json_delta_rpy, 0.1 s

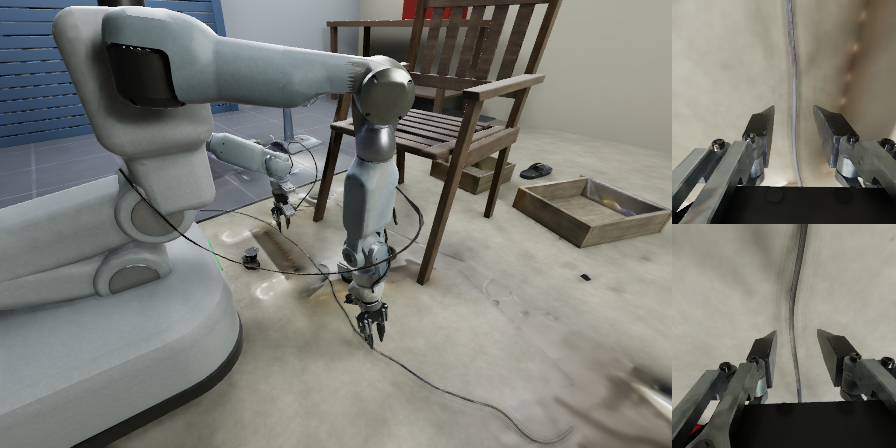R 333 -397 52, 4 -24 -97, 99 14 1, 37. L 369 274 40, 0 4 -100, -100 -7 0, 33. Camera -50 -777 783, 46 70 -54, 84 -55 0

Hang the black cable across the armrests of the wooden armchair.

{"right": {"position": {"x": -0.6, "y": -0.2, "z": -3.5}, "rotation": {"roll": 0.0, "pitch": 0.0, "yaw": -0.3}, "grip": 0.24}, "left": {"position": {"x": -0.2, "y": 0.2, "z": -4.2}, "grip": 0.32}}
